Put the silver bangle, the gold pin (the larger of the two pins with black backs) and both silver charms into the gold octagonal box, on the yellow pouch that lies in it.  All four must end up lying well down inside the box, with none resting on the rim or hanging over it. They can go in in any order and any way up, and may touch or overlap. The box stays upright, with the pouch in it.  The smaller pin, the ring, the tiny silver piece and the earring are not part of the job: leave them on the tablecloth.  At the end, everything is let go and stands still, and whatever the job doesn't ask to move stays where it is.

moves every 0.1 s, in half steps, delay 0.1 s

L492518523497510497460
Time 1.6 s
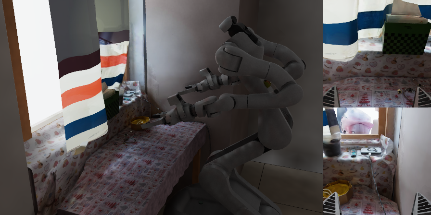C520 R535664759414536537540500592119e675612678 L486666640415537536538497592119e639614586

L482538546493520494460
L477544556491524493460e425582446
L482524535494514496460e446550455
L482524537494514496468
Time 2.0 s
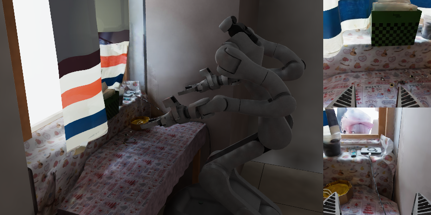C520 R535664759414536537540500592119e675612678 L484673647421542544548499588054e630624581

L480538547491520495492
L476544555491524493500
L483524533494514496500
L480524532495514498500
